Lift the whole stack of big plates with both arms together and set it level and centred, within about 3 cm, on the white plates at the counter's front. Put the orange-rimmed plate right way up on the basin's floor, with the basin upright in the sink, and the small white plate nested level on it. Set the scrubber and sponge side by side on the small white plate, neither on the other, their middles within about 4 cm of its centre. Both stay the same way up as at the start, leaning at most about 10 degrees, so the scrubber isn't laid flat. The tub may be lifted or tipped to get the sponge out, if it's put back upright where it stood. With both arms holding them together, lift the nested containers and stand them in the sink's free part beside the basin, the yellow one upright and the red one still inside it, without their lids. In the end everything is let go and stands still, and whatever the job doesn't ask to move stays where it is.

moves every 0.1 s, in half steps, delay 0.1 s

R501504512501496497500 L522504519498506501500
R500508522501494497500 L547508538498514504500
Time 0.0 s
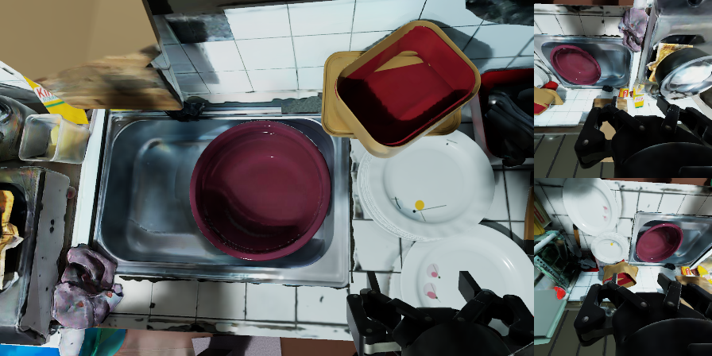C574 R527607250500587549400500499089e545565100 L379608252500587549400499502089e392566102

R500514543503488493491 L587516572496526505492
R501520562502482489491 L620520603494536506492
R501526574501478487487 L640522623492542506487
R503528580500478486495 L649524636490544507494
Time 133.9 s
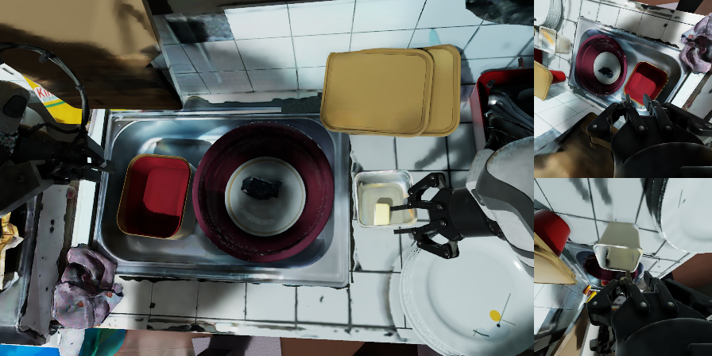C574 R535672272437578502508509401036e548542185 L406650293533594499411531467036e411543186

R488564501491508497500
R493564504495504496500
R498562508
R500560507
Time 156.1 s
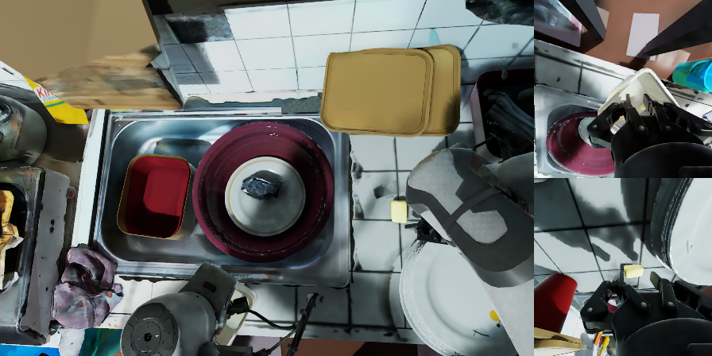C574 R547694280465594503489499401063e546548200 L452693230498600498404498474036e450581121

R491496501502496506500 L501504509503506498526
R496498501 L501498509504506495526
L500498507505506497524
L499498506505504497519
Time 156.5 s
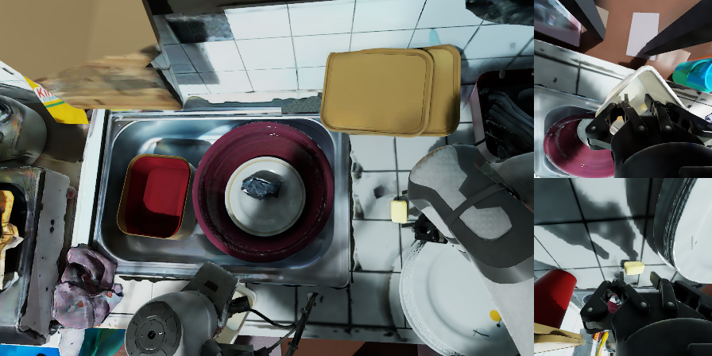C574 R546694280463593503491500400063e546548200 L452695231498600499403498474043e451582122

L499500503502504496519
L497500499501502497518
L496500498501500497518
L496500498500500500517
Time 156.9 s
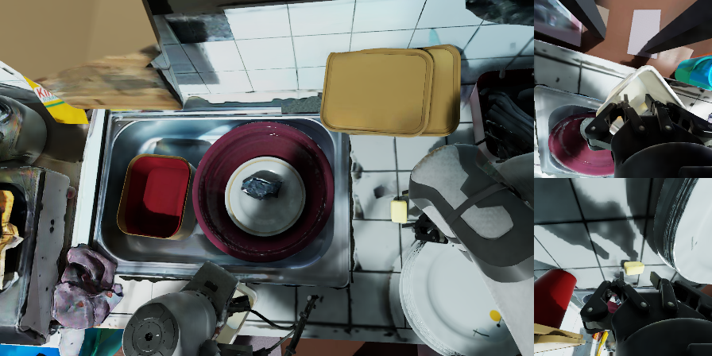C574 R546694280462593503491500400063e546548201 L453695232500600500403500476045e451579123

L496500498500500500517
L496500498500500500517
L496500498500500500517
L496500498500500500517
L496500498500500500517
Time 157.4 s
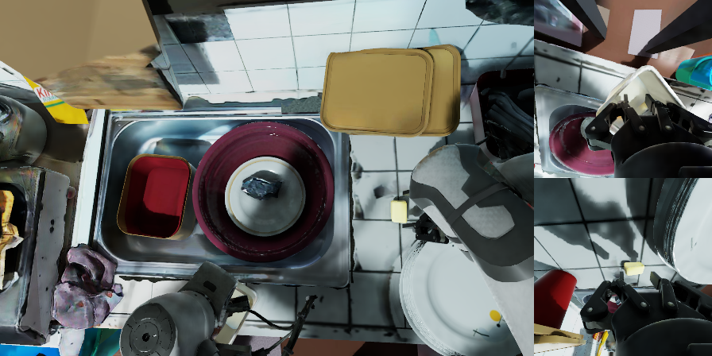C574 R546694280462593503491500400063e546548201 L453695232500600500403501476045e450578123

L496502498499500503517
L496502498499500503517
L498502497499500503517
L498502497499500503517
L498502497499500503517
L498502497499500503517
L498502497499500503517
L498502497499500503517
L498502497499500503517
L498502497499500503517
L498500497499500503517
L496500498498500501517
L496500498498498501517
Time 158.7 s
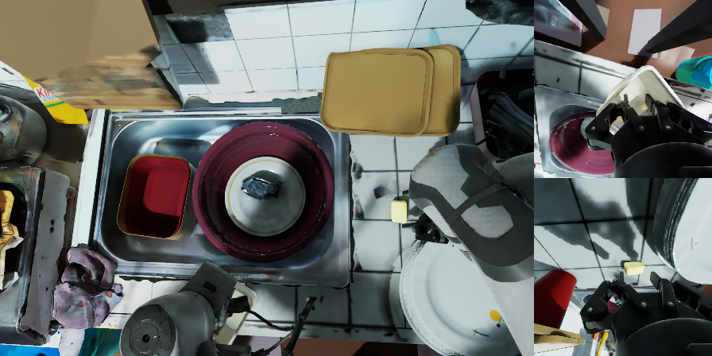C574 R546694280462593503491500400063e546548201 L453695232500600501403500476045e450579123

L496500498498498501517
L497500499498498501517
L499500498498498501517
L499500498500500500517
L500500500500500500517
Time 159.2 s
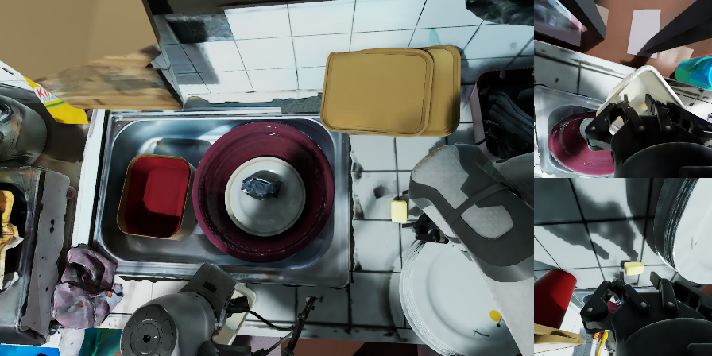C574 R546694280462593503491500400063e546548201 L452695231500600500403500476045e450579123

R500510500501496497500 L498486501500500500517
R499520503500494493500 L497470502500500500517
R499530503499490491500 L493444507500500500517
R501536504499490488500 L496418515501500497517
R502538506501492490500 L500402522504500495517
R502534506502494492500 L500396524504500495517
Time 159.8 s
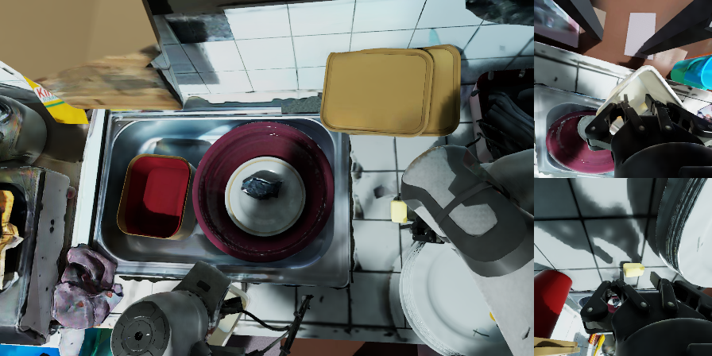C574 R545697280465594501495499400063e545550203 L449687231498600498403497476045e448578121

R500530507503496493500 L481404537504496495517
R498528508504498495500 L461410550504492495517
R497526509 L433420572507486496517
R494526509 L410428592504482495517
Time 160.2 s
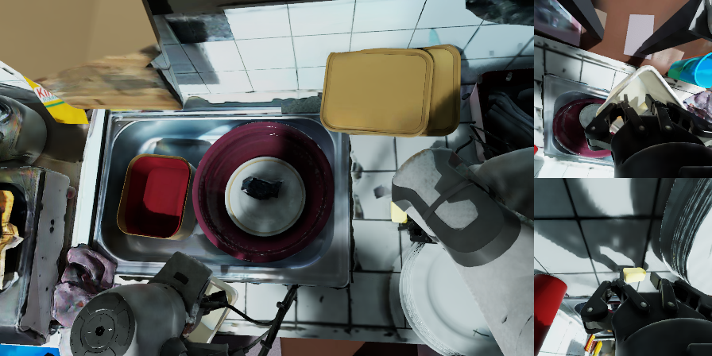C574 R545701279467594499496498400063e545551206 L443675236498600498404497472045e447575123

R495520511 L393434603504480495517
R497514509 L389434611503482493517
R498508511 L391432614503482493517
R500500500500500500500 L500500500500500500517
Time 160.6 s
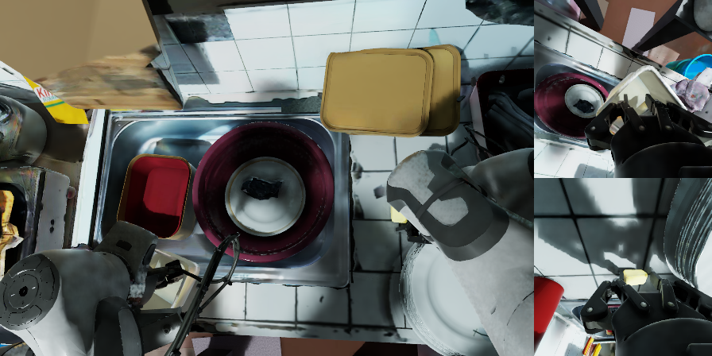C574 R544703279467594499496498400063e544552207 L426669246496600499408496461045e452574131

L500500500500500500517
L519504489503504501517
L509492506506502501517
L502486518507500500517
